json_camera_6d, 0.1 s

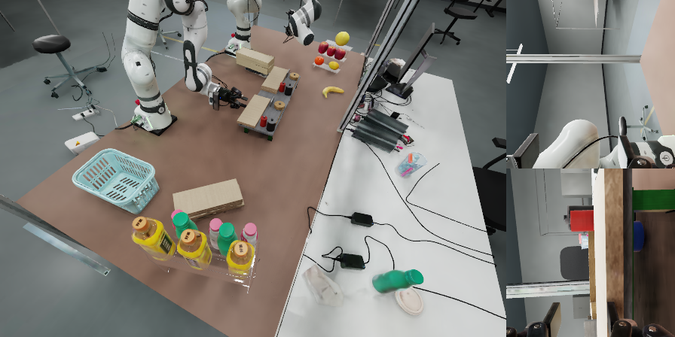R -46 -391 1220, 92 37 -10, -14 56 82, 46. L 229 -1023 1409, -29 -76 58, -5 62 78, 74. Camera 874, 7 -59 -81
{"right": {"position": [-0.046, -0.391, 1.220], "rotation": [-0.359, 0.742, -0.565, -0.137, 0.557, 0.819], "gripper": 0.046}, "left": {"position": [0.229, -1.023, 1.409], "rotation": [0.957, -0.192, 0.220, -0.055, 0.622, 0.781], "gripper": 0.074}}

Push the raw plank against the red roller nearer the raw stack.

{"right": {"position": [-0.030, -0.386, 1.220], "rotation": [-0.358, 0.742, -0.566, -0.141, 0.556, 0.819], "gripper": 0.046}, "left": {"position": [0.229, -1.023, 1.409], "rotation": [0.956, -0.192, 0.220, -0.055, 0.621, 0.782], "gripper": 0.074}}
